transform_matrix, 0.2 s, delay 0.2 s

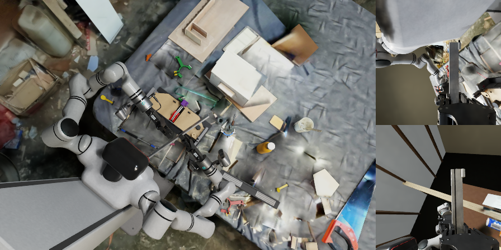R 271 -99 270, 16 90 41, 39 33 -86, 27. L 243 -45 281, -16 -89 -42, 39 33 -86, 32. Camera 179 -200 1321, 14 11 -98, 63 -78 0
right matrix: 0.908 0.386 0.161 0.271 -0.297 0.326 0.898 -0.099 0.294 -0.863 0.411 0.270; gripper: 0.027
left matrix: -0.908 0.387 -0.163 0.243 0.302 0.333 -0.893 -0.045 -0.291 -0.860 -0.419 0.281; gripper: 0.032

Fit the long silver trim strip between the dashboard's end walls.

right matrix: 0.908 0.385 0.163 0.271 -0.302 0.335 0.893 -0.099 0.290 -0.860 0.420 0.273; gripper: 0.000
left matrix: -0.908 0.387 -0.164 0.243 0.303 0.333 -0.893 -0.045 -0.291 -0.860 -0.419 0.281; gripper: 0.033
